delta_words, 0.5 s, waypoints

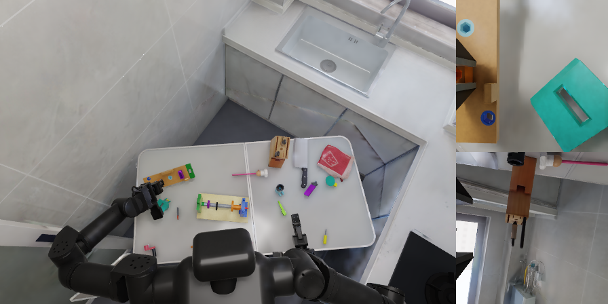R 288 1162 138, -13 -4 99, -16 -99 -6, 52. L -352 1281 320, 4 84 53, -95 20 -25, 18. Camera 1373, 0 93 35, 100 0 0

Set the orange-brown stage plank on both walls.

R right 0 tipaway 0 open 1 L right 51 up 52 near 16 tipnear 25 ccw 14 tipright 18 close 14
